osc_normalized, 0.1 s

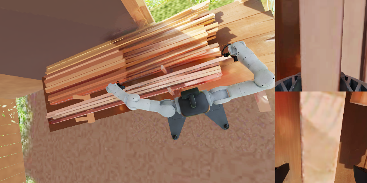R 312 -449 219, 2 -15 -99, 100 2 2, 78. L 314 663 161, 0 -5 -100, -100 -1 0, 31. Camera -20 9 1797, 16 29 -94, -23 -92 -32

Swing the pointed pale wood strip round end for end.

[-0.039, -0.349, 0.019, -0.105, -0.001, -0.005, -0.99, 0.000, 0.000, 0.000, 0.000, 0.000, 0.000, 1.00]
